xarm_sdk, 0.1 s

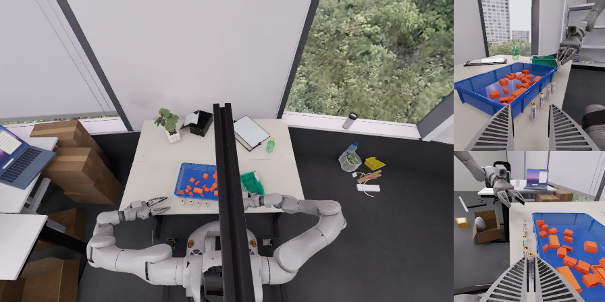R 420 1 104, 16 90 -41, 99 -16 4, 10. L 412 342 97, 40 -88 -27, -91 -41 0, 59. Camera -92 4 1378, 57 -2 -82, -1 -100 2
right.set_servo_cartesian([420.3, 0.6, 103.9, 174.4, -65.4, 86.1])
right.set_gripper_position(68)
left.set_servo_cartesian([412.0, 341.9, 97.1, 179.7, -74.2, -65.3])
left.set_gripper_position(417)

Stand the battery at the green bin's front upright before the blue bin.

right.set_servo_cartesian([403.8, 21.1, 85.0, 176.0, -72.9, 79.6])
right.set_gripper_position(32)
left.set_servo_cartesian([412.3, 342.2, 97.0, 179.7, -74.2, -65.2])
left.set_gripper_position(421)
